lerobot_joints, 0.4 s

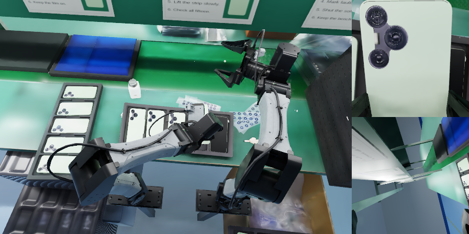R joints -15 83 73 -4 -75 89, 384 -106 365, 49 87 -6, -21 5 -98, 98. L joints -55 74 48 -25 -27 -51, 252 -61 135, 68 -20 -71, -1 -97 26, 70. Camera -126 16 832, 51 2 -86, 7 -100 1
{"right_j1.pos": -15.0, "right_j2.pos": 83.3, "right_j3.pos": 73.3, "right_j4.pos": -3.7, "right_j5.pos": -75.4, "right_j6.pos": 88.7, "right_grip.pos": 100, "left_j1.pos": -55.0, "left_j2.pos": 74.2, "left_j3.pos": 47.7, "left_j4.pos": -25.4, "left_j5.pos": -26.5, "left_j6.pos": -51.4, "left_grip.pos": 72}

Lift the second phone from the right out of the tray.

{"right_j1.pos": -15.0, "right_j2.pos": 83.3, "right_j3.pos": 73.3, "right_j4.pos": -3.7, "right_j5.pos": -75.4, "right_j6.pos": 88.7, "right_grip.pos": 100, "left_j1.pos": -46.8, "left_j2.pos": 63.6, "left_j3.pos": 42.5, "left_j4.pos": -16.9, "left_j5.pos": -9.3, "left_j6.pos": -57.1, "left_grip.pos": 61}
